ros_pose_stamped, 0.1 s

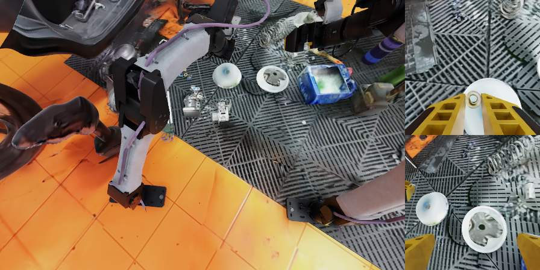R 518 -208 191, 55 35 -76, 33 -93 -18, 93. L 567 28 112, 60 -26 -76, -41 -91 -1, 17. Camera 73 59 560, 29 6 -95, 8 -100 -4
right_pose: {position: {x: 0.5177, y: -0.2079, z: 0.1910}, orientation: {x: -0.930, y: -0.128, z: -0.315, w: 0.143}}
right_gripper: {position: 0.0929}
left_pose: {position: {x: 0.5671, y: 0.0283, z: 0.1119}, orientation: {x: 0.916, y: -0.196, z: 0.342, w: 0.068}}
left_gripper: {position: 0.0169}

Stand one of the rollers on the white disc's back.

right_pose: {position: {x: 0.5177, y: -0.2080, z: 0.1909}, orientation: {x: -0.929, y: -0.127, z: -0.316, w: 0.143}}
right_gripper: {position: 0.0934}
left_pose: {position: {x: 0.5588, y: -0.0010, z: 0.0852}, orientation: {x: 0.912, y: -0.243, z: 0.320, w: 0.081}}
left_gripper: {position: 0.0111}
